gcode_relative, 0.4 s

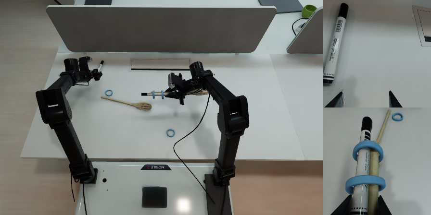R 379 -58 138, -1 84 -54, 100 0 -1, 25. L 537 342 76, 64 -31 -70, -9 -94 34, 45. Camera -154 -35 966, 48 1 -88, 1 -100 0

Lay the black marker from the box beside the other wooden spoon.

T1 G91 G1 X0.0 Y0.0 Z0.0 A0.0 B0.0 C0.0 S0.0
T2 G91 G1 X11.5 Y15.3 Z-4.2 A5.5 B0.7 C-2.0 S43.4
